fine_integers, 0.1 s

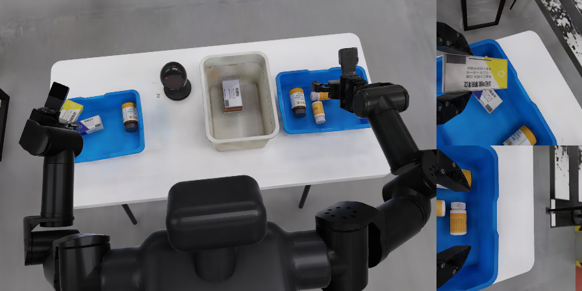R 588 -433 118, 61 -1 -79, -1 -100 0, 87. L 527 457 140, 48 8 -87, -38 -88 -29, 56. Camera -43 -14 1296, 35 -2 -94, -10 -100 -2
58824,-43321,11800,29699,-104,10143,8650,52724,45670,13991,-27807,6719,-6920,5645

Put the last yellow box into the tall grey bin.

58817,-43343,11800,29692,-99,10161,8715,52790,44937,14098,-27458,7248,-7202,1526
